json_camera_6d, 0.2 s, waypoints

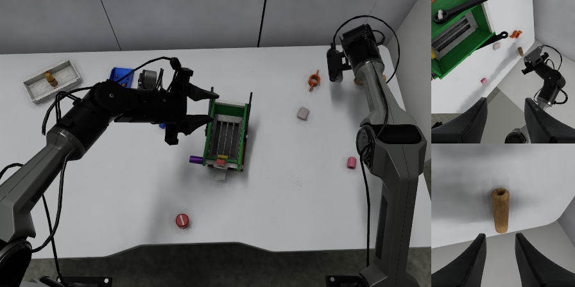R 413 -193 933, 47 15 87, -4 -98 19, 30. L -15 -72 683, 76 -8 64, 23 -89 -39, 42. Camera 853, -1 -40 -92
{"right": {"position": [0.413, -0.193, 0.933], "rotation": [-0.883, 0.127, 0.453, -0.042, -0.980, 0.194], "gripper": 0.030}, "left": {"position": [-0.015, -0.072, 0.683], "rotation": [-0.604, -0.448, 0.659, 0.233, -0.890, -0.392], "gripper": 0.042}}

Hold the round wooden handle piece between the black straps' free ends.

{"right": {"position": [0.420, -0.192, 0.944], "rotation": [-0.870, 0.129, 0.476, -0.048, -0.983, 0.179], "gripper": 0.030}, "left": {"position": [-0.015, -0.072, 0.683], "rotation": [-0.603, -0.448, 0.660, 0.233, -0.890, -0.391], "gripper": 0.041}}
